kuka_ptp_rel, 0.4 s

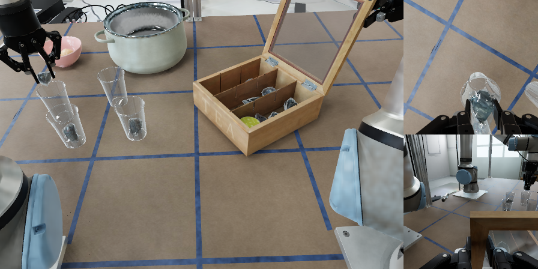R joints 58 -59 80 -40 -65 -172, 463 -367 239, -50 82 -29, 86 52 0, 24. L joints -76 -92 -121 -57 90 -17, 466 351 134, 0 0 -100, 51 -86 0, 33. Camera -146 -13 534, 70 0 -71, -3 -100 -3

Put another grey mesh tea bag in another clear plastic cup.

R: GRIP(0.0)
L: PTP_REL {A1 -0.10, A2 -1.66, A3 -1.23, A4 2.92, A5 0.00, A6 -0.11}
L: GRIP(4.9)
